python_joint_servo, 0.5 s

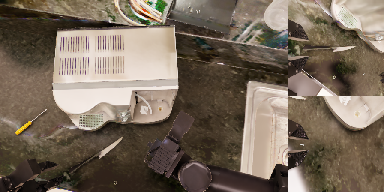R joints -49 -33 88 -119 -126 -18 -87, 310 -28 88, 14 0 -99, -38 -92 -5, 22. L joints 85 52 39 -142 26 23 -21, 182 293 113, 37 -41 -83, -74 -67 1, 34. Camera 172 7 1138, 29 5 -96, 18 -98 0
right.servo_j([-0.851, -0.575, 1.535, -2.069, -2.205, -0.316, -1.512])
right.gripper.move(0.022)
left.servo_j([1.484, 0.901, 0.685, -2.471, 0.447, 0.406, -0.373])
left.gripper.move(0.034)

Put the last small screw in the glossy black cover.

right.servo_j([-0.832, -0.483, 1.584, -1.881, -2.346, -0.364, -1.411])
right.gripper.move(0.023)
